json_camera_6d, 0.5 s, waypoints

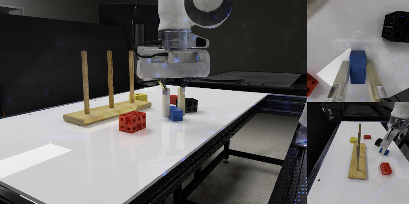R 56 28 728, 0 98 20, 95 -6 31, 29. Camera 190, 0 -98 -20
{"arm": {"position": [0.056, 0.028, 0.728], "rotation": [-0.320, -0.188, 0.929, 0.947, -0.062, 0.314], "gripper": 0.029}}

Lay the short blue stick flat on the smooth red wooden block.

{"arm": {"position": [0.063, -0.070, 0.757], "rotation": [-0.322, -0.186, 0.928, 0.947, -0.066, 0.315], "gripper": 0.000}}
